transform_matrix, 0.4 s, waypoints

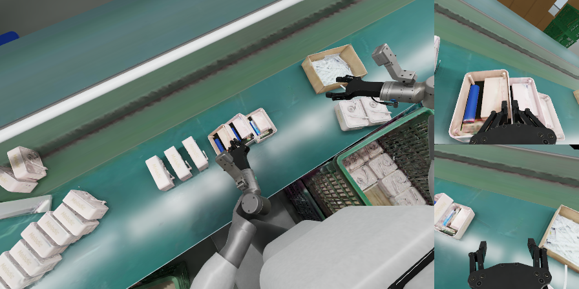R 355 -434 202, 73 31 -61, 37 -93 -3, 72. L 391 -53 87, 90 -28 -33, -4 -82 57, 10. Camera 218 123 815, 26 -15 -95, -51 -86 0
right matrix: 0.575 0.373 0.728 0.355 0.205 -0.927 0.314 -0.434 0.792 -0.031 -0.610 0.202; gripper: 0.072
left matrix: 0.433 -0.042 0.900 0.391 0.500 -0.820 -0.279 -0.053 0.750 0.571 -0.334 0.087; gripper: 0.010

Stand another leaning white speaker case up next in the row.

left matrix: 0.433 -0.043 0.900 0.392 0.526 -0.799 -0.291 -0.052 0.732 0.600 -0.323 0.089; gripper: 0.000
